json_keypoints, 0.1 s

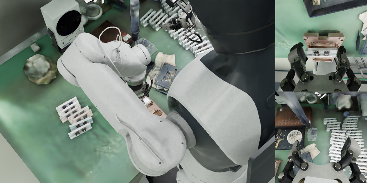R 460 -247 196, 81 11 -58, 14 -99 1, 120. L 303 61 65, -13 5 -99, 0 -100 -5, 91. Camera -182 448 1266, 38 -31 -87, -63 -78 0
{"right": {"points": [362.9, -260.0, 265.7, 449.9, -177.2, 195.8, 470.0, -315.9, 197.1]}, "left": {"points": [318.0, 55.0, 184.3, 302.3, 5.8, 62.6, 302.7, 116.5, 68.3]}}

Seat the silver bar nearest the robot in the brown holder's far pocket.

{"left": {"points": [317.2, 55.0, 182.6, 301.8, 15.2, 61.3, 302.1, 107.7, 66.2]}}
